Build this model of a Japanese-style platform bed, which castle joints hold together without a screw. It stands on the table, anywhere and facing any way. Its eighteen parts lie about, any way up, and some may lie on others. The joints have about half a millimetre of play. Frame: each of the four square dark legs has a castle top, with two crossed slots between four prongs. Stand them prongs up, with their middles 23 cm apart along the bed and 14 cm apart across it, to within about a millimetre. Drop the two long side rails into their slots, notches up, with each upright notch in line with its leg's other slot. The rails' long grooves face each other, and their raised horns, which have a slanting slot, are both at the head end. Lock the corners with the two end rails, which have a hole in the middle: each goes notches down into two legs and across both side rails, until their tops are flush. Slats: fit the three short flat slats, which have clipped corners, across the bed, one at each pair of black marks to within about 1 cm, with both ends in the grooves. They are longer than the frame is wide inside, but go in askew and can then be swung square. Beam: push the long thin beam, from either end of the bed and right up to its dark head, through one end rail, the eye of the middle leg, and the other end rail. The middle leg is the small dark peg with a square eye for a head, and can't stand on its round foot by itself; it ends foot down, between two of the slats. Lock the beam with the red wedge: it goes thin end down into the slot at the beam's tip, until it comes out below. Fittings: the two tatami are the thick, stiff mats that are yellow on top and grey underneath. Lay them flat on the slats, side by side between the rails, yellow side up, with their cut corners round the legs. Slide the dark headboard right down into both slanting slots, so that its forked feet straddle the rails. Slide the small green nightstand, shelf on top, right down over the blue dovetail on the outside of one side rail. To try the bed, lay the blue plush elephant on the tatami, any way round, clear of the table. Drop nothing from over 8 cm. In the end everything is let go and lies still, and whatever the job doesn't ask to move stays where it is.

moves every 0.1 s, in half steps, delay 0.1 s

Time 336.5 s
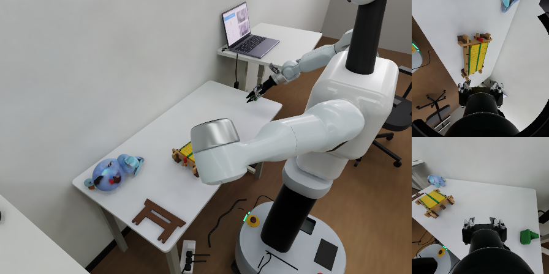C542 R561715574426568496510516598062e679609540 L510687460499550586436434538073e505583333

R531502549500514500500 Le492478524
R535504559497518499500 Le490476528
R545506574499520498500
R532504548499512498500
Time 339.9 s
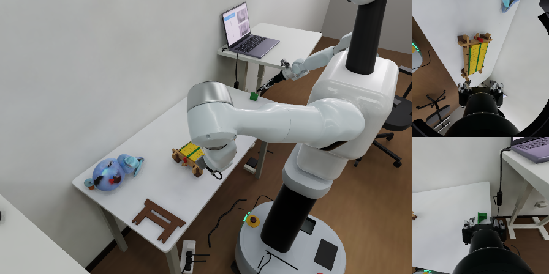C542 R585723615430569521547522585062e677615540 L510687460499550586436434538073e502573347

R476538500
R476540500
R480538499
R486526497
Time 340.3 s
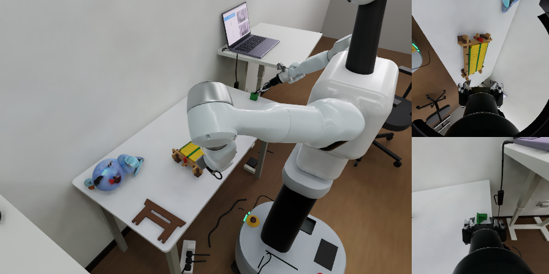C542 R581730616430568521547522585062e672621541 L510687460499550586436434538073e502573347

R489520498
R490520499
R490518499
R491518497
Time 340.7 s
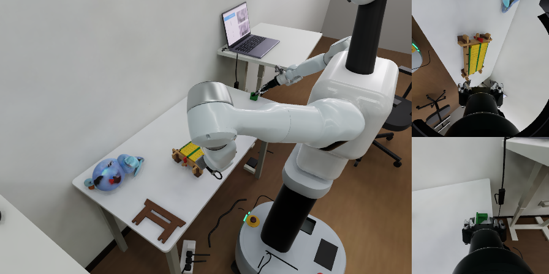C542 R579734617430568521547522585062e669624542 L510687460499550586436434538073e502573347

R494512499
R493512497
R494514499
R493514497
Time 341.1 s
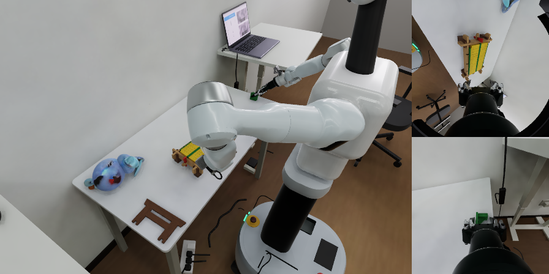C542 R578736617430568521547522585062e667626542 L510687460499550586436434538073e502573347

R495510496
R498504497
R501502497501498497460
R502502499501498497460
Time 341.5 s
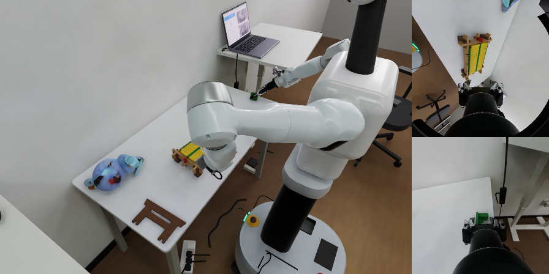C542 R577737617430568521547522585062e665628542 L510687460499550586436434538073e502573347

R501500497500500500460
R501500497500500500460
R502500499500500500460
R503500501500500500460
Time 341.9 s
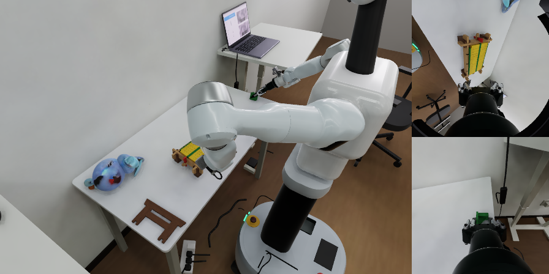C542 R577737616430569521547522586045e666627542 L510687460499550586436434538073e502573348

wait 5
R497474492499498498490 L517506525500500500492
R492448484498496497490 L532512548500500500492
R489444488 L538510546499502498494
R481460472497492499490 L538512546
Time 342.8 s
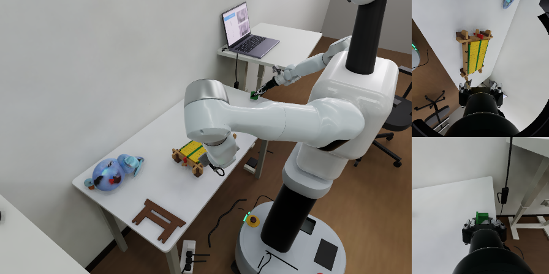C542 R576733614431570519546522586045e668623542 L513688466499551586436434538067e499575353

R474476447494486494490 L540512555
R465478434491482494490 L548514561
R476482461495488496490 L533508538
R476484461495490496490 L530508538
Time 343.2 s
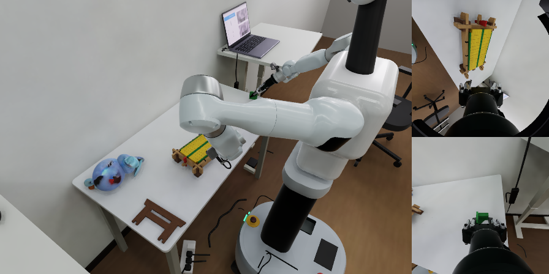C542 R573729605433573510540524588045e671620542 L519690475499551586436434538066e496578363

R473486446493486493490 L532512548
R461482432491482494490 L545514564e487542557
R473484460496490498490 L528510539e491532530
R475486459496490498490 L516512538
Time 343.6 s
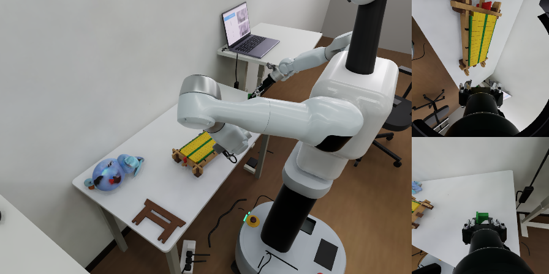C542 R568726594436577500532527591045e671618542 L526692485500551586436434539066e494584374

R475488445494486494490 L510520547
R463482431491482494490 L517522558
R460480430491482494490 L509514535
R456480428491482494490 L501506512
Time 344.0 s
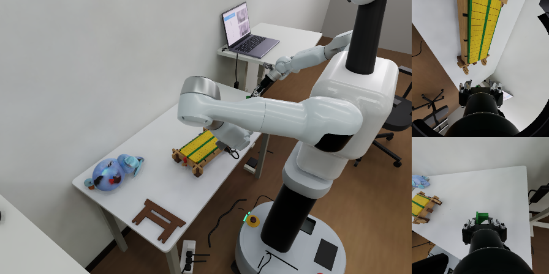C542 R564724584440580490526530592045e670617543 L529696494500551586436434539066e494589381

R458482427491482494490 L496502501
R456482428492480496490
R459482429491480494490
R458482427491482494490
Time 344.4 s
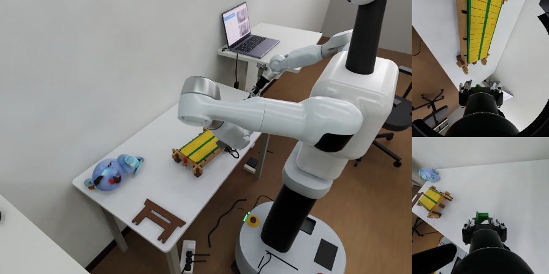C542 R559722570447582478516535592045e666617544 L529696494500551586436434539066e494589383

R456480428489482495490
R459482424489482495490
R459484429492482496490
R460482426491480494490
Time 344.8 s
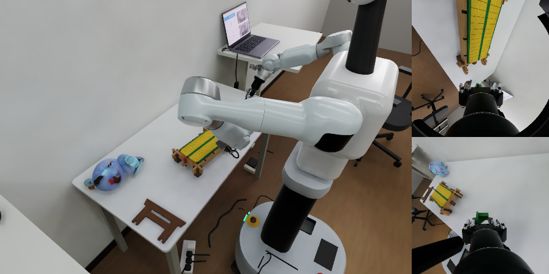C542 R553719557454582467508541591045e661618546 L529696494500551586436434539066e494590383

R459482429491480494490e435456522
R455476434494482494490
R455472436494482494490
R458476430494480494490
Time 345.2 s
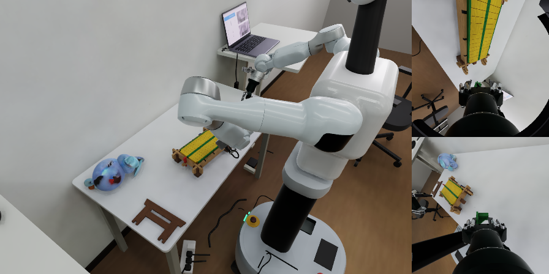C542 R547717542463582456500548588045e650612549 L529696494500551586436434539066e494590383

R459478431493480493490
R459478431493480493490e414458505
R460480433493480493490
R459480431494480494490
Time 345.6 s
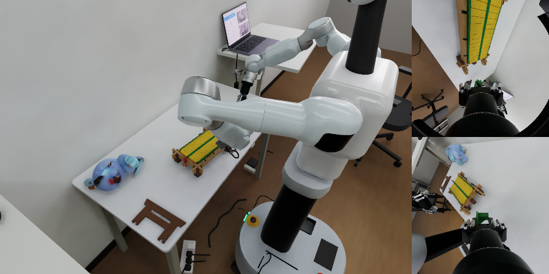C542 R541714529473580446492554584045e636605550 L529696494500551586436434539066e494590383

R462484429493480493490
R466486431493482493490e412468487
R467486440496484493490
R475490456497486495490
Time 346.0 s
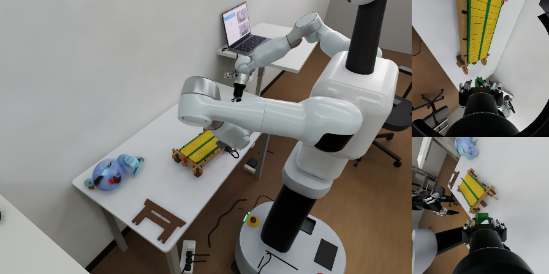C542 R535711516484578439486559579045e621600549 L529696494500551586436434539066e494590383

R478490464496488498490
R485496471498492497490e447476482
R487496470498492497490e444470482
R490496478499492496490
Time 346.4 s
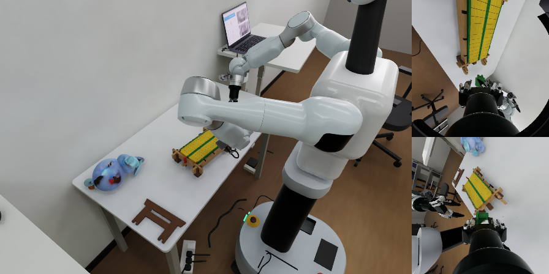C542 R532709509489576436482562576045e612598546 L529696494500551586436434539066e494590383

R487494480501494497490
R491496482499496498490
R492496484499496498490e459474482
R490496485499496498490e453468476
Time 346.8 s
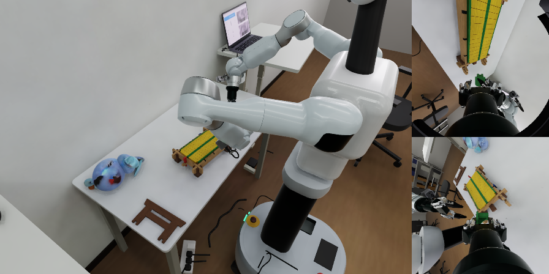C542 R530708505492575434481564575045e606595544 L529696494500551586436434539066e494590383

R494498487501492497490
R491494489
R495500496e481484489
Re486484490
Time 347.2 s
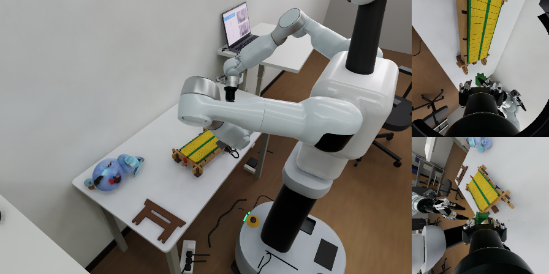C542 R529708503495574433479565574045e600592541 L529696494500551586436434539066e494590383

hold
R496496498
hold
hold
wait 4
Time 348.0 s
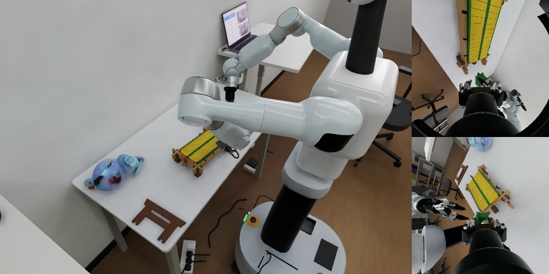C542 R529708503495575434479564574045e598591540 L529696494500551586436434539066e494590383

L498510516
L499516527
L500516529
L501512523
L502512521
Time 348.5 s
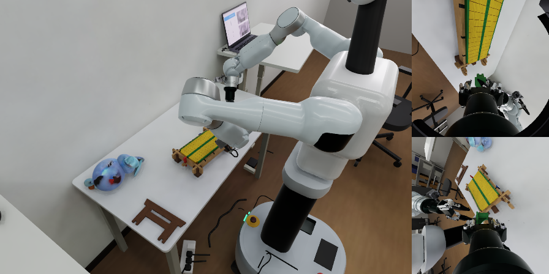C542 R529708503495575434479564574045e598591540 L529698498499551586436434539066e494592386

L503510519
L503508515
L503506512
L503508512
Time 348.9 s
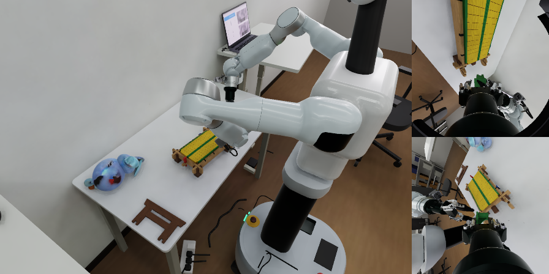C542 R529708503495575434479564574045e598591540 L528701502499551586436434538066e494594389

L503508515
L502506513
L503502508
L504502502
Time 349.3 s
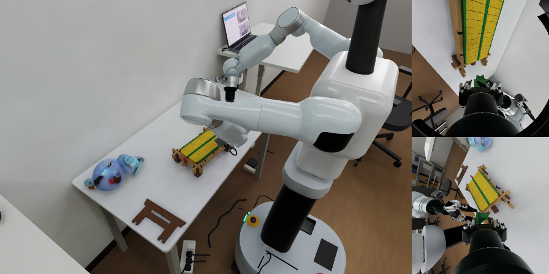C542 R529708503495575434479564574045e598591540 L528702504499551586436434539066e494595391

L506500501500498500460
L504500502500498500460
L508498502500500500460
L507498503502502499460
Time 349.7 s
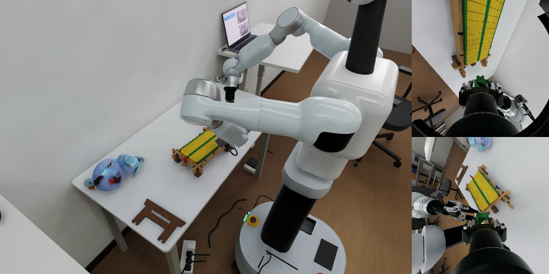C542 R529708503495575434479564574045e598591540 L528702504498551586435434538049e494596391

L507498503502502499460
L504498502500502500460
L504496502
L504498502
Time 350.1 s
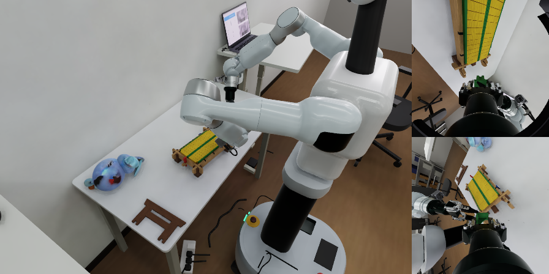C542 R529708503495575434479564574045e598591540 L528702504498551586435434538049e494596391

L504498502
L504498502
L504498502
L504498502
L504498502
L504498502
R500500500500500500514 L503496501
R500500500500500500514 L503496501
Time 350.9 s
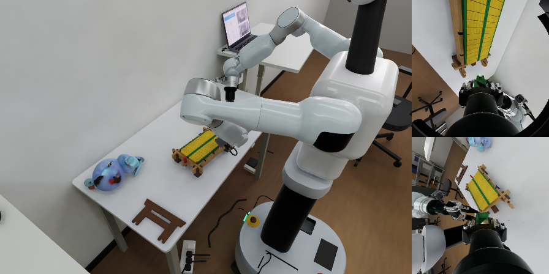C542 R529708503496575434479564574045e598591540 L528702504498551586436434539049e494596392

R500500500500500500512 L504498502
L496504498
L495504496
L493502497
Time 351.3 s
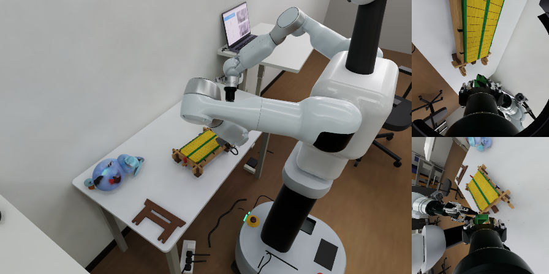C542 R529708503496575434479564574057e598590540 L530702504499551586436434539049e494595392

L494502499
R501488509 L494502499
R501478519 L496502498
R501462538
R503454551e494452487
R500468539e491460487
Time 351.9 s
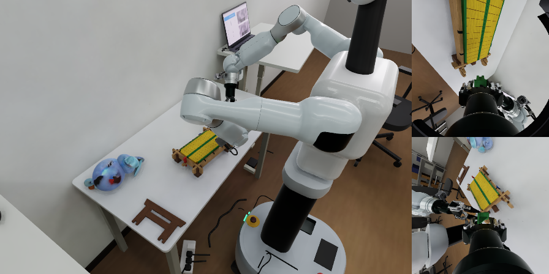C542 R530703506496574433479565573057e599588540 L529702504499551586436434539049e494595392

R500490522
hold
hold
hold
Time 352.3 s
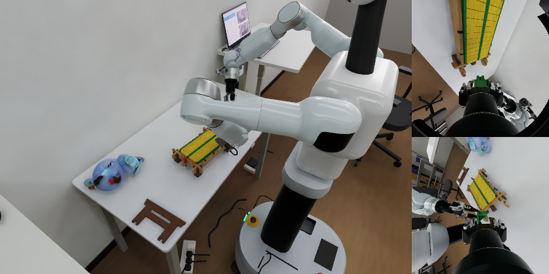C542 R530700510496575434479564574057e598584539 L529702504499551586436434539049e494596392

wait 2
R511490527 L489500502497486492490
R523480552 L478500503493474486490
R518484553 L489494505494482487490
R526494553e504486499 L489492505495484489490
R537500555e503492501 L481496503494478487490
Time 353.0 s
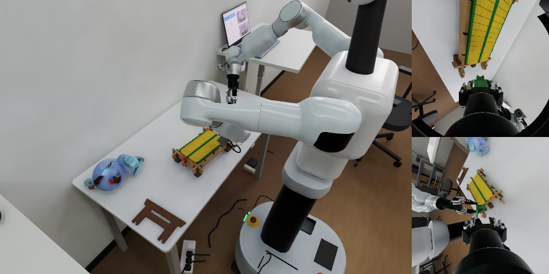C542 R533697517496574433479565573057e600583540 L525703504492556583426441532049e494597391

R538504556 L484494506495480489490
R517500529 L484496506493476486490
R505500511 L477496506492470481490
L475492510492470481490
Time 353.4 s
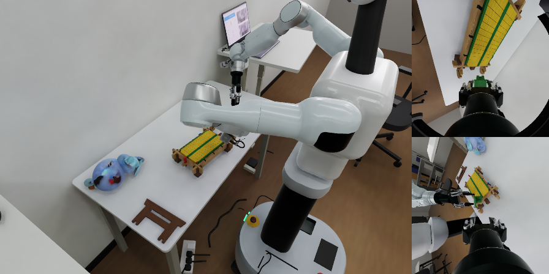C542 R538697524496575434479564574057e600582540 L520703504483562577416451522049e494598390

Re484494491 L470494508491468482490
Re482492488 L468494510491468482490e501522497
R502502503 L472494512492468481490e500524500
L470494508492466481490
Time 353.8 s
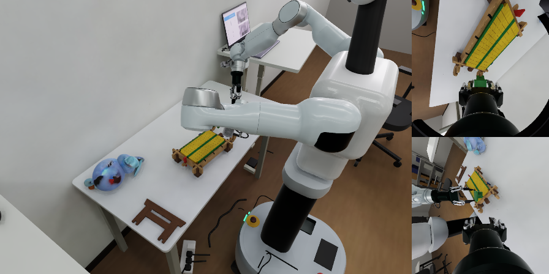C542 R539697525496575434479564574057e599581539 L514703505476571567407464504049e494600390

L468494510491468482490
L472494512491468482490
L469494511492468484490
Re483494490 L471494510492468484490
